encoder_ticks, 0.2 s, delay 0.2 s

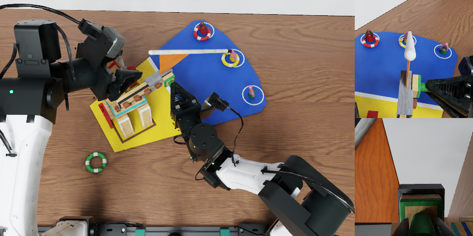R joints 47 99 35 64 25 91, 362 26 197, 93 36 0, 0 0 -100, 18. L joints -1 78 85 -50 46 27, 342 129 345, 50 -72 -48, -78 -62 11, 71. Camera 15 40 893, 36 -3 -93, 0 -100 3
2583,3177,2449,2771,2333,3081,18,2033,2939,3012,1479,2567,2359,71

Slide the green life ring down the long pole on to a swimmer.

2676,3171,2477,2731,2535,3092,16,2172,2842,3085,1099,2454,2311,73
